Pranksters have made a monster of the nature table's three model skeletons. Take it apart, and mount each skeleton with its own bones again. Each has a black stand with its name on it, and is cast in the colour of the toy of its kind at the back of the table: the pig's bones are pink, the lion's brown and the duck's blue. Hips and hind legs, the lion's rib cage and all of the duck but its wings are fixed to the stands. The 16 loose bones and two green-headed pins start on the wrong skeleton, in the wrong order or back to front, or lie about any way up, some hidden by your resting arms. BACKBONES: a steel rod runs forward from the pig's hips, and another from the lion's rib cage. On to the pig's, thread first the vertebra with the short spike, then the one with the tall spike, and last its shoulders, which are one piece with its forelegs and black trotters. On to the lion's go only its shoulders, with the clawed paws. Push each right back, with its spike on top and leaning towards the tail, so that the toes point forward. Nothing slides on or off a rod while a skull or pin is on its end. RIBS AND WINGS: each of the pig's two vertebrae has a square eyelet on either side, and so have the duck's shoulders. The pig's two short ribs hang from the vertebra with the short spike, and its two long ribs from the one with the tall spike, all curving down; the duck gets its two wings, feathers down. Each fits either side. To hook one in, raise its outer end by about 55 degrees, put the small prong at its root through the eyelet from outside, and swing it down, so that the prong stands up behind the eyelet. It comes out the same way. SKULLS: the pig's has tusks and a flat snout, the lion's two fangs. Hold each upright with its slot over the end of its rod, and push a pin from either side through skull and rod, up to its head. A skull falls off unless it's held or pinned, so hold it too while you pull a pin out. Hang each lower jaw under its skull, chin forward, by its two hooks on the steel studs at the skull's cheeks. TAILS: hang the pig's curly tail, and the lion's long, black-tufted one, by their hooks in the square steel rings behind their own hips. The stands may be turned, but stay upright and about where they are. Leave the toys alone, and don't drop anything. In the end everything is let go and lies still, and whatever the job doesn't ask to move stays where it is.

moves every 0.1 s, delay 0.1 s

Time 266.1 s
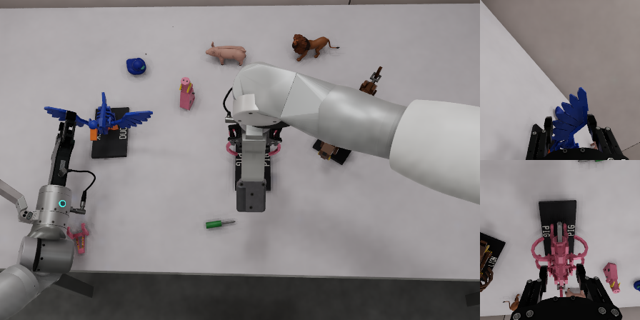C567 R505674334501598520400500502038e569583277 L413685356499499600553415500047e384644229

L495507499501499486490
L496507499501500486490
L496507499501500486490
L497507499501500487490e512519487
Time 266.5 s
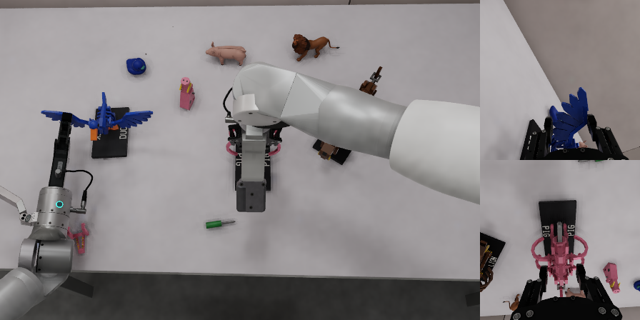C567 R505674334501598520400500502038e569583277 L412687356499498600534406499047e386650226

L497508499501500487490e514522485
L496506498500499491490
L496503499
L497500500
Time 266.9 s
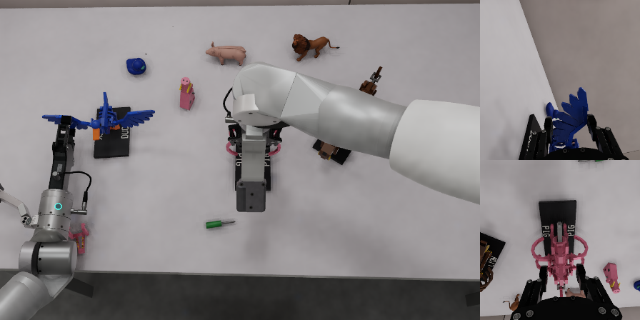C567 R505674334501598520400500502038e569583277 L412689356500498600521402498047e390656222

L497500500
L497500500
L497500500
L497500500
L497500500
L498500500
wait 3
L499500499500499500514
L499500499500499500512
L500500500500500500510
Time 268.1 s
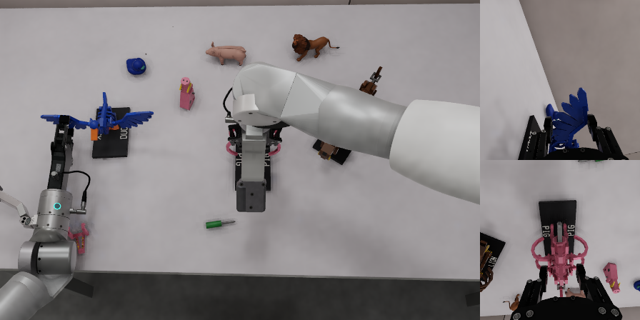C567 R505674334501598520400500502039e569583277 L411689356498498600520402499052e390656222

hold
hold
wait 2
L502500489
L502500477
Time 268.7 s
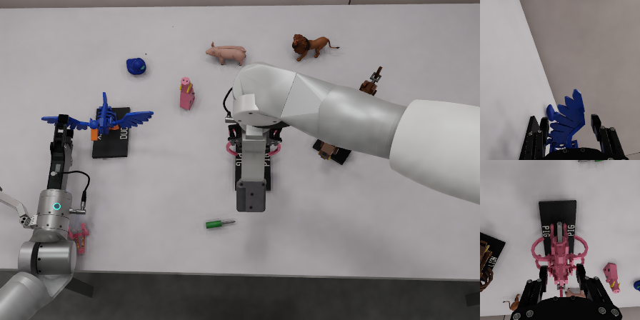C567 R505674334501598520400500502039e569583277 L411689355498498600520402499058e389655221

L505497476499502503500
L508492480498503505500e494495477
L515479490495506510475e489487483
L520471497493509512475
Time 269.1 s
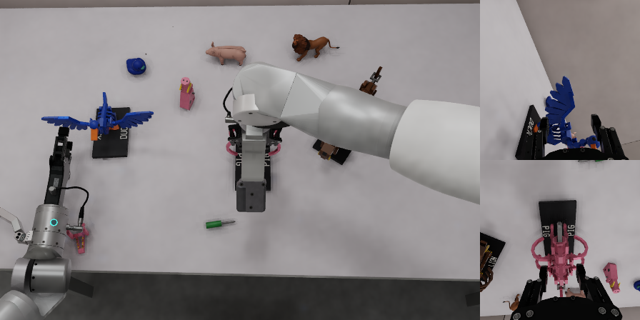C567 R505674334501598520400500502039e569583277 L413687347502501600527404500053e385651215

L527454502492513518484
L533448503490515522500
L537444504491517522500
L537445504491517522500e488462508
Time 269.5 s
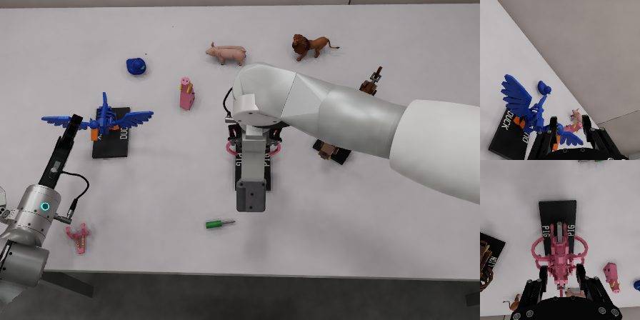C567 R505674334501598520400500502039e569583277 L424670347518518597553415506034e376635217

L534453507491516523500
L533459510492515522500
L533477516492515521500
L534490522492516521500
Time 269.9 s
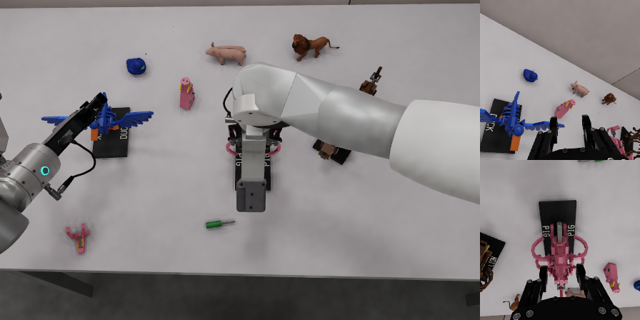C567 R505674334501598520400500502039e569583277 L438657349530541586579439502034e376629224

L532513528490515521500
L533524532491515520500
L534535533490515521500
L533538534489515522500
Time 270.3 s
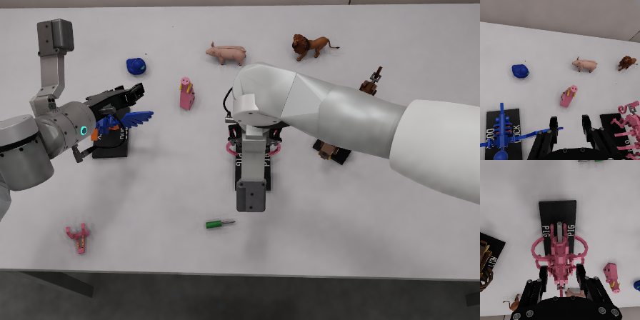C567 R505674334501598520400500502039e569583277 L452665360530563572594468488034e388638244

L532537532490514520500
L530535531491513519500
L523531525492510515500
L518525520494507511500
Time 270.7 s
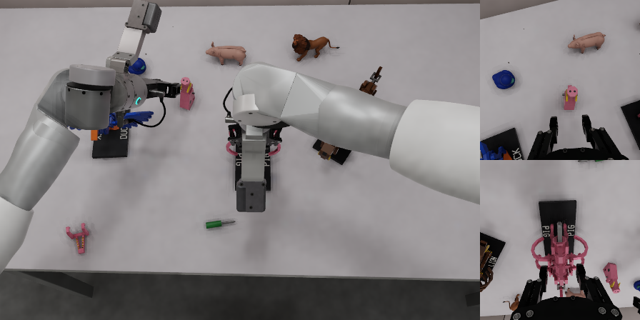C567 R505674334501598520400500502039e569583277 L464680372522579557596494471034e406636264

L508519515497503506500
L505514510e512489510
L500507505e503492505
L499502502
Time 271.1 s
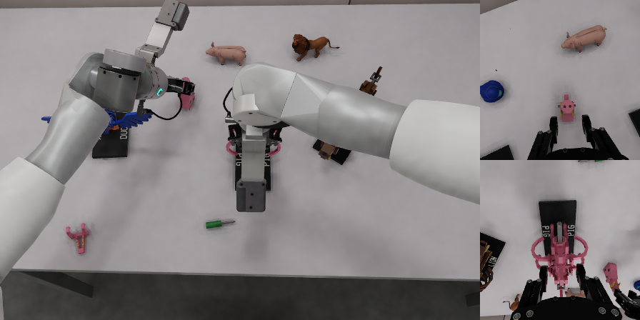C567 R505674334501598520400500502039e569583277 L468688377519583552595499467034e415632271

hold
hold
hold
hold
hold
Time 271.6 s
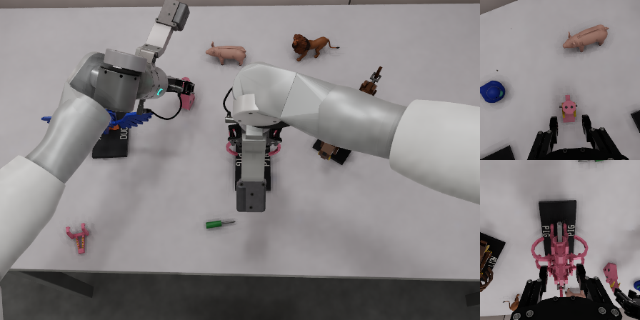C567 R505674334501598520400500502039e569583277 L468688377518583552595500467034e416631272

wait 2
L502506504
L503511507
L502511505
L500509504
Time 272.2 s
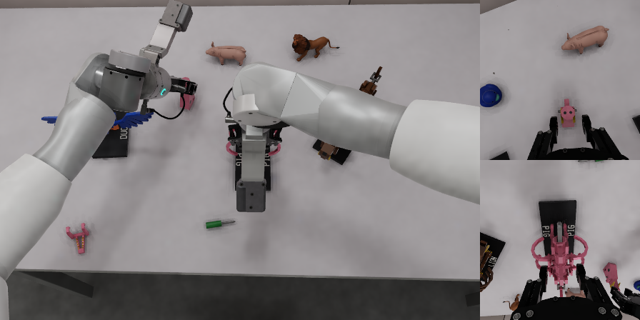C567 R505674334501598520400500502039e569583277 L469691379519583553594500467034e418631273

L500507505
L501507504
L501505503
L501505503e504495503
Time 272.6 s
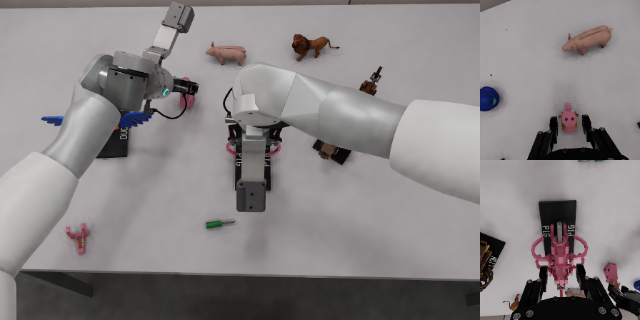C567 R505674334501598520400500502039e569583277 L469693381519583553594500467034e420631274

L501506504e505494504
L499505503
L500504501500501501491
L500502501500501500491
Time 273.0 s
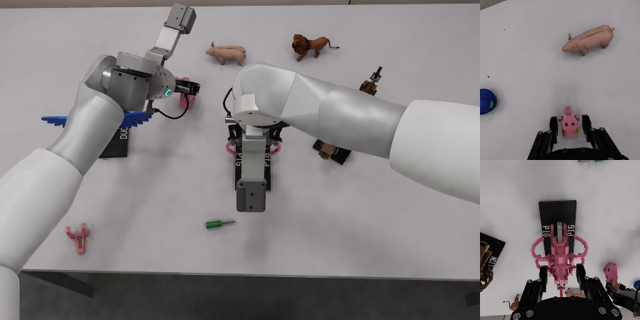C567 R505674334501598520400500502039e569583277 L470696382519583553594500467032e422630275

L500501501500500500470
L499500501500499500474
L500500500500500500480
L500500500500500500480
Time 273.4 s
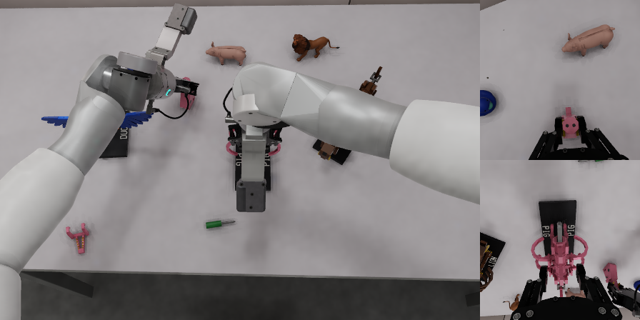C567 R505674334501598520400500502039e569583277 L470696382519583553594500466021e422629275

L499500500500500500480
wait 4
L499490500
L499480500
L500474501
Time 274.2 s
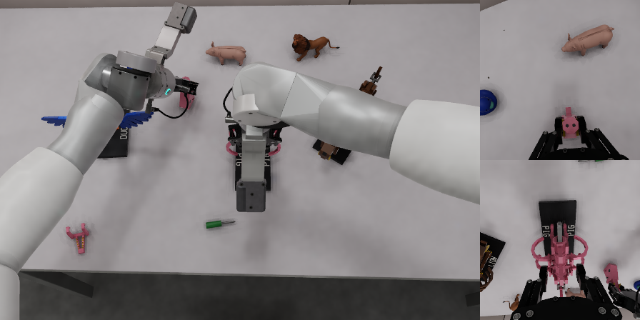C567 R505674334501598520400500502039e569583277 L470694382519583552594500466021e422629275

L501474501
L501485500
L500494500
hold
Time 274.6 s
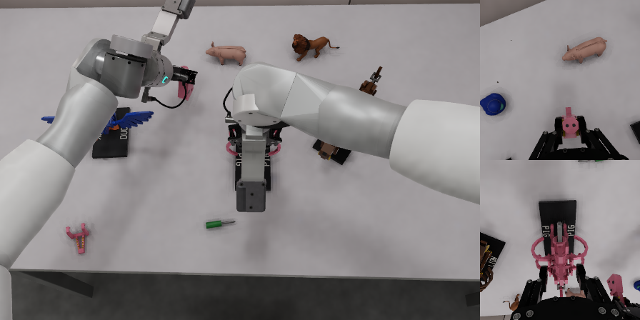C567 R505674334501598520400500502039e570583277 L470686382519583553594500466021e420627275

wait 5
R500499495504503508495 L503498488501498493490
R501498491508506516495 L505495476502496487490
R503498485510507521500 L506493462503494479490
R502498483511508523500 L510490453504493474490
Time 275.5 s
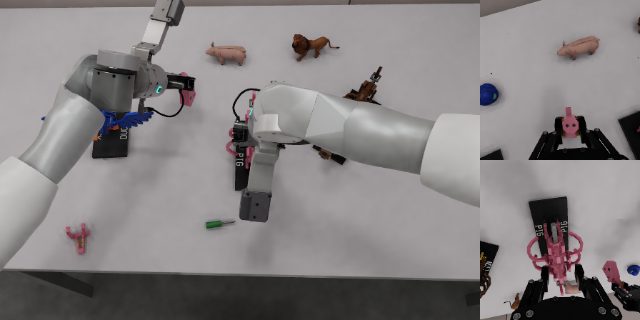C567 R505673333487594530402484507035e579583274 L471684376528579555595487471021e411631269

R503499481510508523500 L508491448505492473490
R504501480510508523500 L510490446505492472490
R504502480510508523500 L510492448504492472490
R503503479510508523500 L510492451504493473490
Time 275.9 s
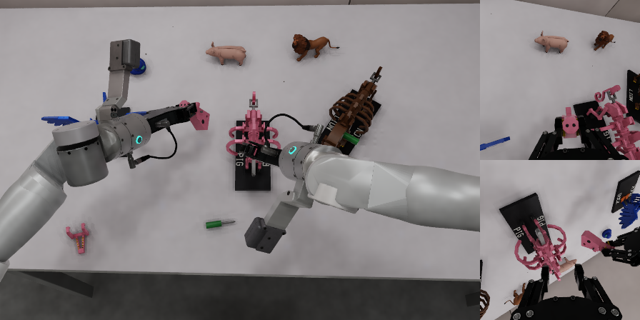C567 R505671328461577551415449512034e597590266 L474678356549558565584450480021e392641248

R503503480510509523500e529539483 L511493455504493473490
R504504480510509523500e524542484 L512493459504492472490
R504503480510508524500 L514493465504492472490e497516465
R504504480509508523500 L515494469503492472490e504521470
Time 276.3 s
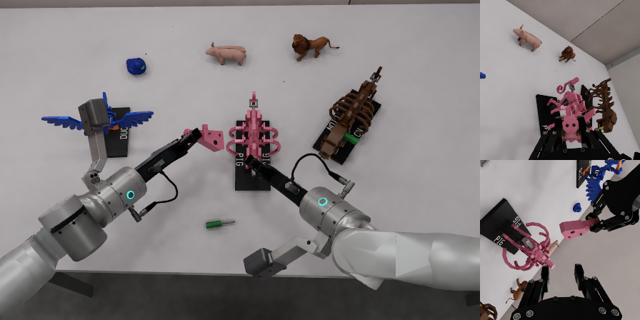C567 R506668322446548570439421507034e608605260 L478673339560530574559421484021e384644231

R505506481509509523500 L516492473503492471490
R504505481510509523500 L516492475504492472490
R504506482509509522500 L515493478503493474490
R503506483509508523500 L514493480503493475490
